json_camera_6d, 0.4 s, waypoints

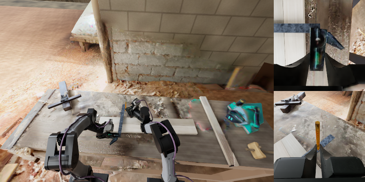R -81 139 919, -75 -46 48, 66 -43 61, 7. L -196 306 825, 70 49 52, -3 75 -66, 37. Camera 894, 3 -67 -75
{"right": {"position": [-0.081, 0.139, 0.919], "rotation": [0.078, -0.772, -0.631, 0.661, -0.434, 0.612], "gripper": 0.007}, "left": {"position": [-0.196, 0.306, 0.825], "rotation": [0.709, -0.450, -0.543, -0.031, 0.749, -0.662], "gripper": 0.037}}

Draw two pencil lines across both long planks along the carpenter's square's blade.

{"right": {"position": [-0.085, 0.171, 0.929], "rotation": [0.021, -0.749, -0.662, 0.621, -0.509, 0.596], "gripper": 0.000}, "left": {"position": [-0.193, 0.304, 0.824], "rotation": [0.701, -0.456, -0.548, -0.032, 0.748, -0.663], "gripper": 0.000}}
